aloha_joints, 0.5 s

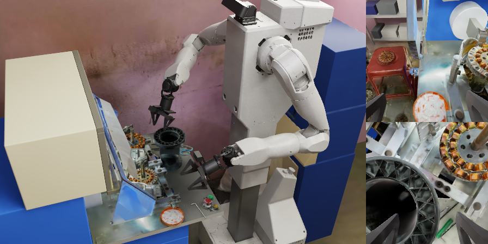R joints -18 -61 48 126 -85 -54 -39, 431 -173 211, 37 22 -90, 53 -85 1, 65. L joints -31 4 3 -125 5 26 1, 447 251 213, 93 0 -37, 0 -100 0, 90. Camera 895 1433 1374, -28 -78 -56, -94 34 0
[-0.540, 0.071, 0.061, -2.178, 0.082, 0.447, 0.017, 1.00, -0.311, -1.062, 0.846, 2.196, -1.492, -0.938, -0.682, 0.72]

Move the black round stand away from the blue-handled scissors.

[-0.537, 0.072, 0.064, -2.178, 0.085, 0.450, 0.019, 0.99, -0.395, -1.062, 0.985, 2.136, -1.447, -0.856, -0.631, 0.73]
